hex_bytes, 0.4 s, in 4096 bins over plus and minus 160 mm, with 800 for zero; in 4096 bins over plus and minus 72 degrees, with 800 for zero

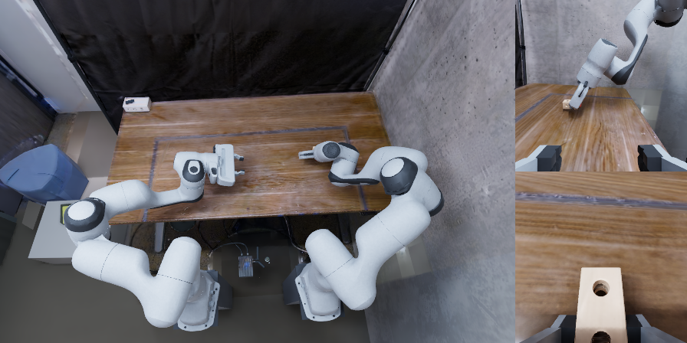R 302 1186 723, 1 88 47, 99 -6 9, 29. L -74 1054 585, 96 26 7, 9 -6 -99, 56. Camera 1221, 0 89 46, 100 0 0

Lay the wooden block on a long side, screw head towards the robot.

7C67FB8627FF802806C1F80080080080080080045A
